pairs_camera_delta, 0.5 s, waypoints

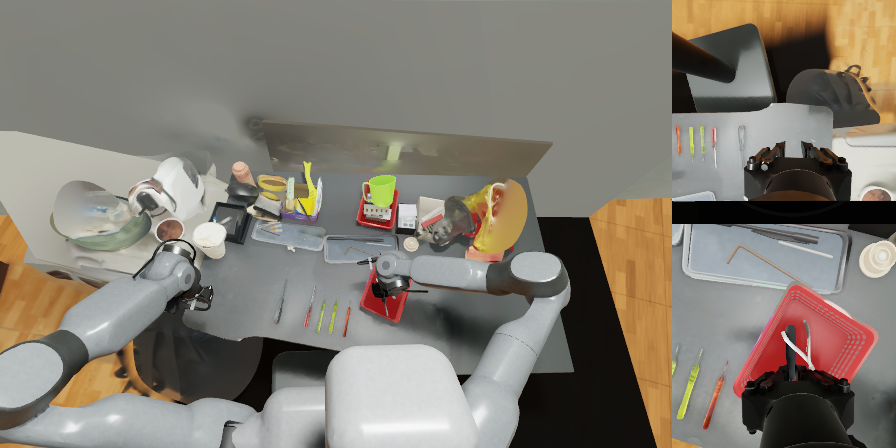R 155 235 1392, -1 40 92, 98 -16 8, 13. L -356 208 1156, -1 39 92, -98 -18 7, 28. Camera 1386, 1 -40 -92

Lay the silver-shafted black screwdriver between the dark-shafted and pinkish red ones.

R: position x=-20 y=-22 z=-58 rotation rx=-0.1 ry=-1.5 rz=-3.5 grip=-13 | L: position x=+0 y=+0 z=+0 rotation rx=-0.1 ry=+0.0 rz=+0.0 grip=+1
